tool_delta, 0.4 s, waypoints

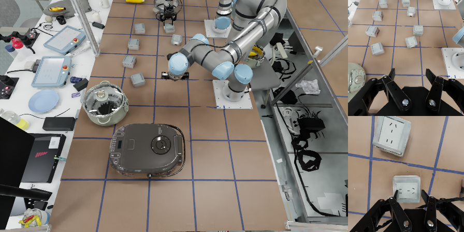R -3 981 1457, 0 100 1, -99 0 -16, 72. L 40 777 672, 0 87 50, 100 0 1, 88. Camera 1033, 4 87 48, 100 -5 0

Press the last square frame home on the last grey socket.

R501495502500500500501 L500500500500500500500
